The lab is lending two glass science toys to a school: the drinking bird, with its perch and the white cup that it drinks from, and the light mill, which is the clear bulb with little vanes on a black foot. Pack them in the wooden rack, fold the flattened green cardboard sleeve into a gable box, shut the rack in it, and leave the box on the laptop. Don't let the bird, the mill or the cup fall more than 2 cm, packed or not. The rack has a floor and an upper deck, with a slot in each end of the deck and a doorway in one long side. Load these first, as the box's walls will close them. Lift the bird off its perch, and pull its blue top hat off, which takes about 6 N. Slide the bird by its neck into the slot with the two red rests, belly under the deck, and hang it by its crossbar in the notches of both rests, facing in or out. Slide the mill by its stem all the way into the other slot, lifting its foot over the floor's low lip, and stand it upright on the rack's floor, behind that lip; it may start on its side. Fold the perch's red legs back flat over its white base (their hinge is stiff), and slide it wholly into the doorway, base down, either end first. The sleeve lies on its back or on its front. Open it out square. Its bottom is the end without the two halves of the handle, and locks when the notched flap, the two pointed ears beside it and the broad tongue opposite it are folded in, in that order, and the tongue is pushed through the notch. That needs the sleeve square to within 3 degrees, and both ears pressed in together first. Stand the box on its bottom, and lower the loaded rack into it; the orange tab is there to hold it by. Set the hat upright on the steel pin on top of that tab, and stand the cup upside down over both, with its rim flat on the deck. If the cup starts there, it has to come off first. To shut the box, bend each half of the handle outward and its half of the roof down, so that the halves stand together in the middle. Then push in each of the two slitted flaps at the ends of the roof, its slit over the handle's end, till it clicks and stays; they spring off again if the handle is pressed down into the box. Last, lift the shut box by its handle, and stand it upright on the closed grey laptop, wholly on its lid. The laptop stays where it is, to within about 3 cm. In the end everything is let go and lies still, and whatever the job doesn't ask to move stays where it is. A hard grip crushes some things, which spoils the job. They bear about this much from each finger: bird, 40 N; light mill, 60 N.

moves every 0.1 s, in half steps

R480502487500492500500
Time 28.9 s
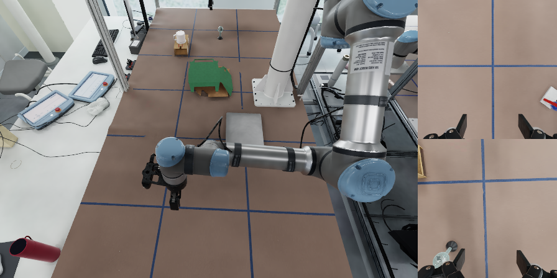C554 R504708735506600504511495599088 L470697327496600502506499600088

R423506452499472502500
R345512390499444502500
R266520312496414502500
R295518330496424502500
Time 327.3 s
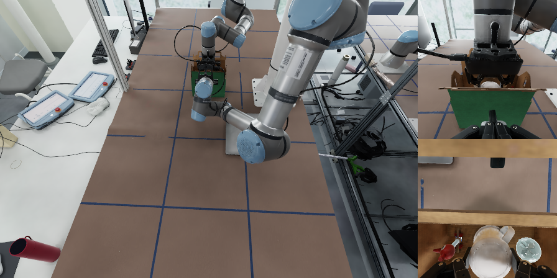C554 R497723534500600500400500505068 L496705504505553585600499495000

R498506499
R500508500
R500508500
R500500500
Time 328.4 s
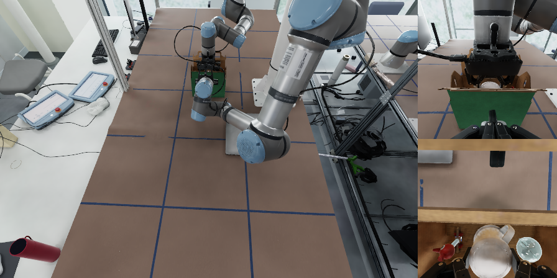C554 R497724534500600500400500505068 L496705504505553585600499495000

R500494500500500500514
R498494499500500500512
R498496499500500500512
R498496499500500500512
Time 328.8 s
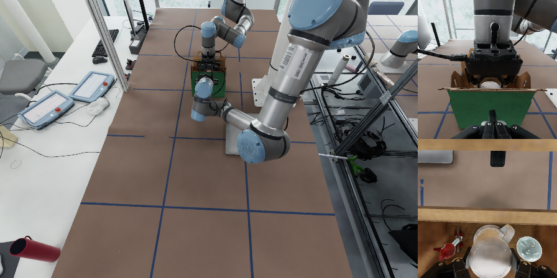C554 R497723534501600501400501506075 L496705504505553585600499495000

R498496499499500502512
R498496499
hold
hold
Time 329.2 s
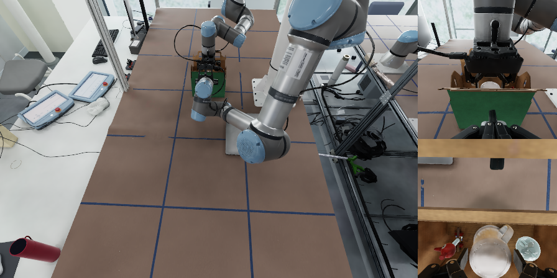C554 R497723534500600500400500505080 L496705504505553585600499495000

hold
hold
R500504503
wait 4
R502454494
R501408488
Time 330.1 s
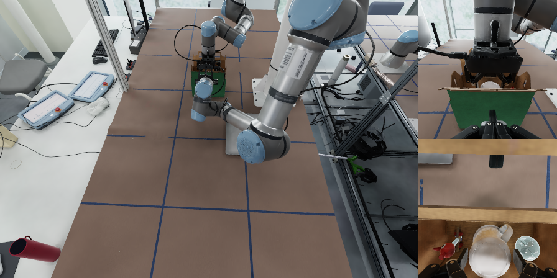C554 R497722534500600500400500506080 L496705504505553585600499495000

R500366493501500498484
R500334497498500499484
R501328521496500499460
R503328545494500501460
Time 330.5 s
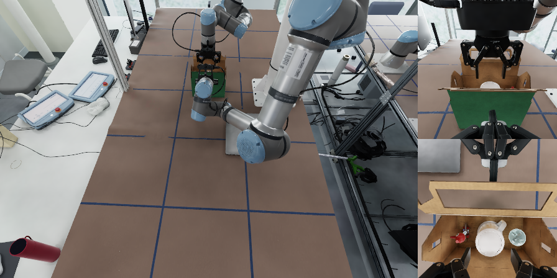C554 R497705535500600500400500506068 L496705504505553585600499495000

R505348566479500501460
R506368582466500502460
R505386592453500502460
R506398598445500503469
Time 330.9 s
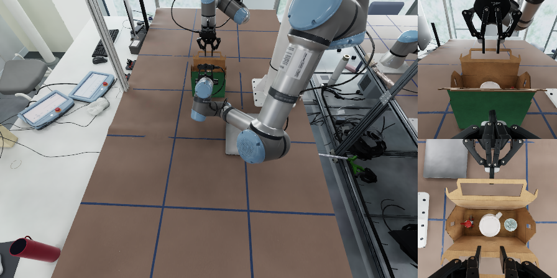C554 R498690542500600491400500506036 L496705504505553585600499495000

R508402599439498504469
R509404600436498504477
R508404602436498504481
R510404603436500504488
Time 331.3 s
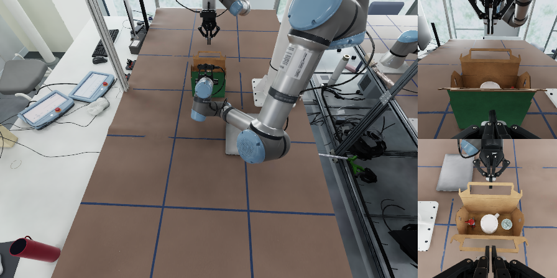C554 R498679553498594466400500506007 L496705504505553585600499495000

R510426580452500504493
R508448556466500502495
R507470533482498501500
R505484516490498500500
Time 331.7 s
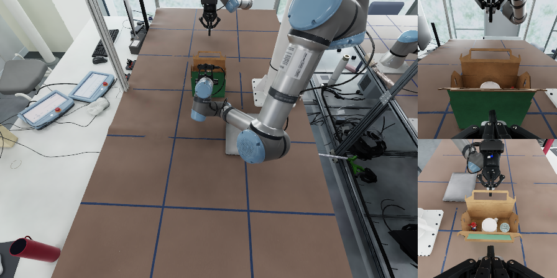C554 R499671563497585448400500506000 L496705504505553585600499495000

R502492507
R500494503
hold
hold
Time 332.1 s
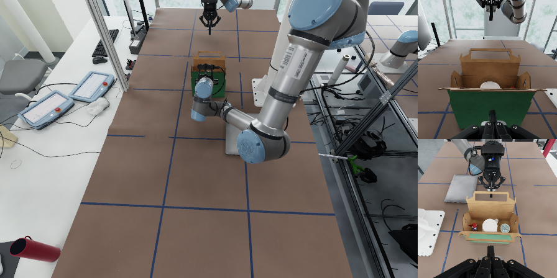C554 R499670564498584447400500505000 L496705504505553585600499495000

hold
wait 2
R500504497
R496510492498500503500
R492522487493500502500
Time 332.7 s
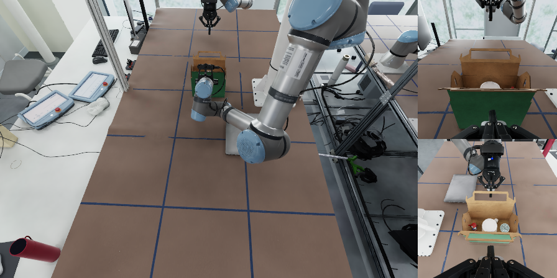C554 R498670563497585447400500505000 L496705504505553585600499495000

R489536482489500504500
R486550479485500504500
R486562479480502503500
R489570479476500502500
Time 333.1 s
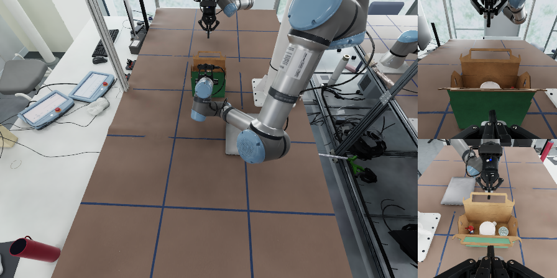C554 R497675561496581442400499505000 L496705504505553585600499495000

R493578482473500502500
R500580487472500501500
R506582492472500501500
R512578497470500500500
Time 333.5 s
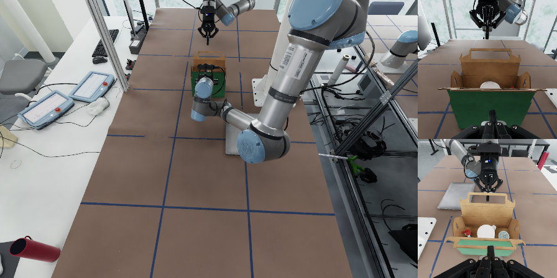C554 R496684559495574433400499506000 L496705504505553585600499495000

R518572503473500499500
R520562507474500498500
R520552510478500499500
R517538511484500498500
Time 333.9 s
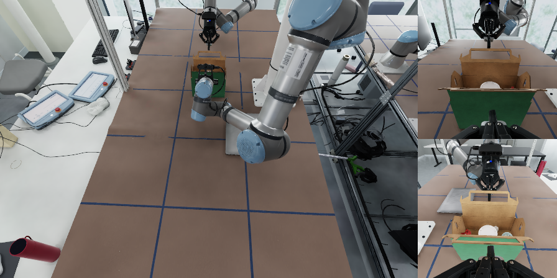C554 R497692559495567426400499506000 L496705504505553585600499495000

R514524508488500499500
R508514506493500500500
R506508505
R503504502
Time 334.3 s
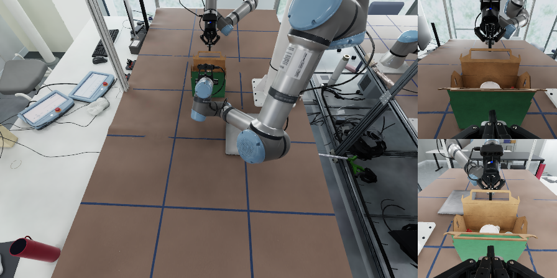C554 R499694560495564423400500506000 L496705504505553585600499495000

R503502502
hold
hold
R500508500
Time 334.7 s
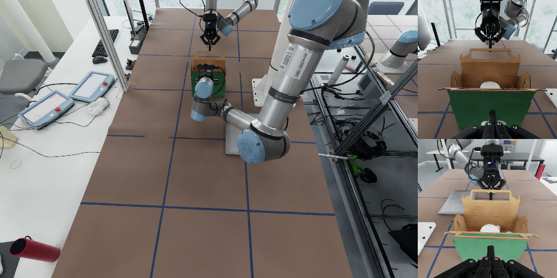C554 R499695560495564423400500506000 L496705504505553585600499495000

R498524496493500500500
R495544494486500502500
R496560492479500501500
R498564493476500502500
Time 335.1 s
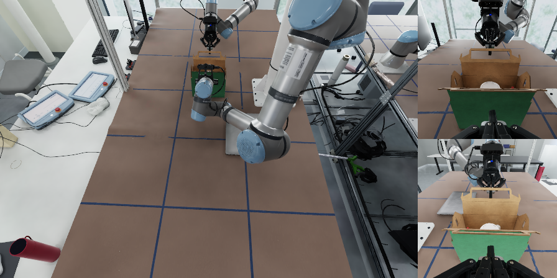C554 R499699560495560420400500506000 L496705504505553585600499495000

R499556494479500501500
R500540497484500501500
R500524497490500500500
R500512497
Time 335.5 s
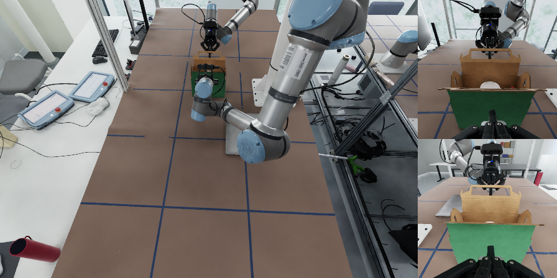C554 R499705559495554416400500506000 L496705504505553585600499495000

R500504497
hold
hold
hold
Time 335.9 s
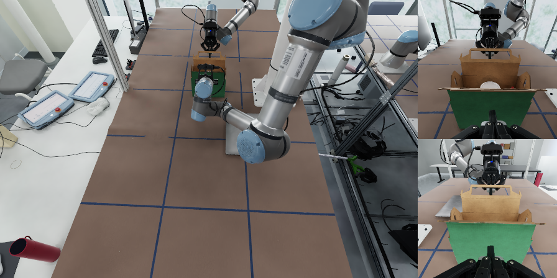C554 R499705559495553415400500506000 L496705504505553585600499495000

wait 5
R498500489 L501500508
R498498476 L502498517
R499498464 L502498527
R499498459 L503498530
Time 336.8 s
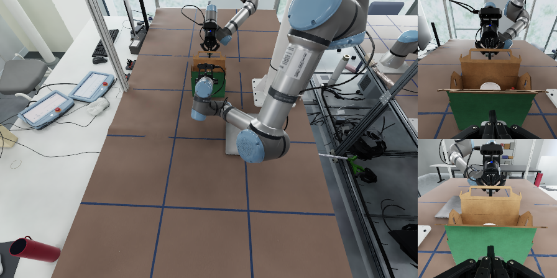C554 R498705557495553415400500506000 L496705505505553584600499495000

R498498456 L502498534
R498500453 L503498535
R498500453 L502498537
R498500453 L502500537
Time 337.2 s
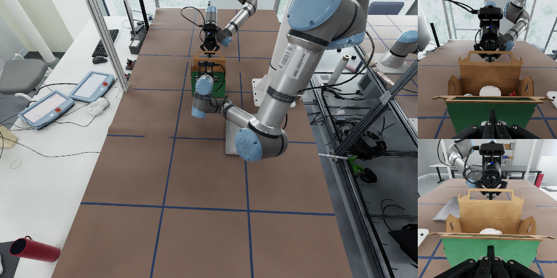C554 R498705551495553415400500506000 L496705509505553585600499495000

R498500466 L501500538
R500500477 L501500541
R500502487 L503500542
R499502482 L502502544
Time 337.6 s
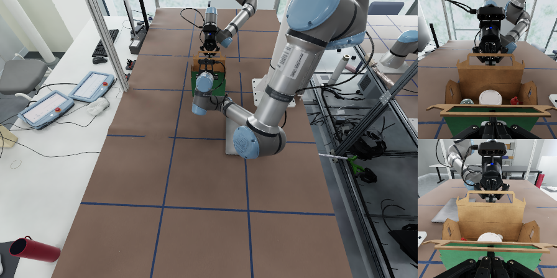C554 R498705548495553415400500506000 L496705514505553585600499495000

R498504476 L502502544
R499504469 L503504542
R499504472 L502504537
R499506472 L503506532
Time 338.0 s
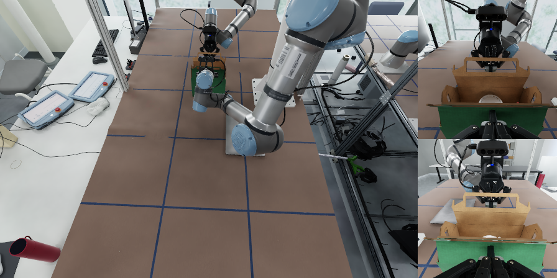C554 R498705545495553415400500506000 L497705519505553585600499495000

R499508474 L503510530
R499510474 L502512527
R498512476 L501512526
R499510482 L501510518
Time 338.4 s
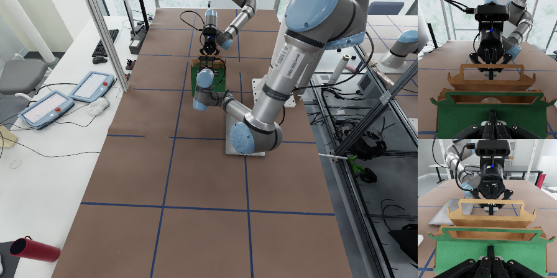C554 R498706542495553415400500506000 L497706522505553585600499495000

R498512483 L501510518
R498512486 L501510516
R498512486 L501512516
R500510490 L500510513
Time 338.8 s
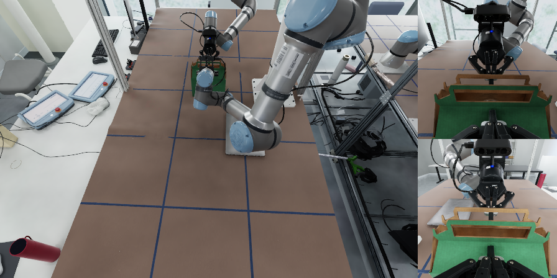C554 R498707540495553415400500506000 L497707524505553585600499495000

R500510490 L502510511
R500510490 L502510511
R500510490 L501510508
R502510491 L501510508
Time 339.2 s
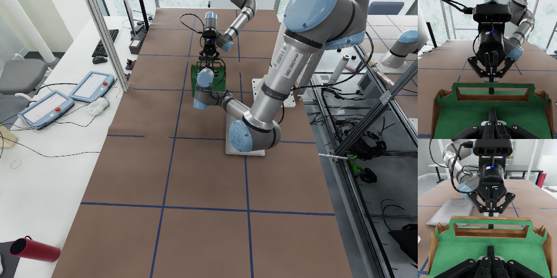C554 R497708539495553415400500506000 L497708525505553585600499495000

R500508493 L502508507
R501508496 L502508507
R501508496 L501508506
R501508496 L501508506
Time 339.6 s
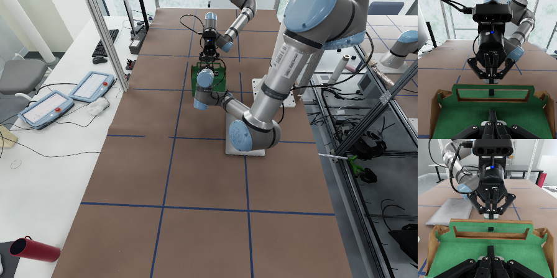C554 R497709538495553415400500506000 L497709525505553585600499495000

R501508496 L501508506
R501508496 L501508506
R501508496 L501508506
R501508496 L501508506
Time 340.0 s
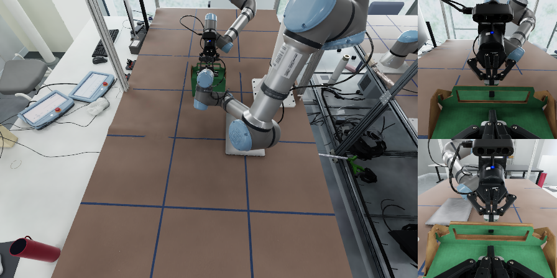C554 R497710538495553415400500506000 L497710526505553585600499495000

R501508496 L501508506
R501508496 L501508506
R501508496 L501510506
R500508497 L502510504
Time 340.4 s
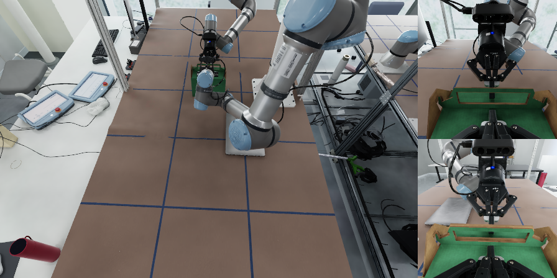C554 R497711537495553415400500506000 L497710526505553585600499495000

R500508497 L502510504
R500506497 L502508504
R501504498 L500504503
R501504498
